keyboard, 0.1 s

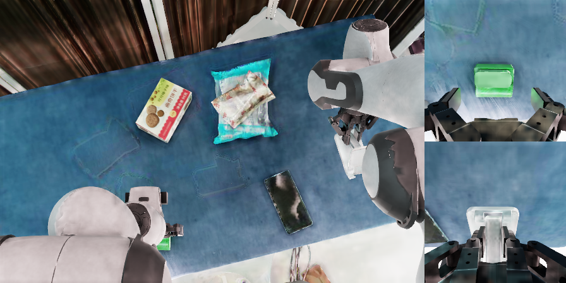R 355 1123 287, 12 86 -49, 97 1 24, 19. L -142 1144 49, 0 100 -1, 100 0 2, 85. Camera 1245, 0 97 24, 100 0 0

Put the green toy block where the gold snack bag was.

R> x19 L> a1 f3 s1
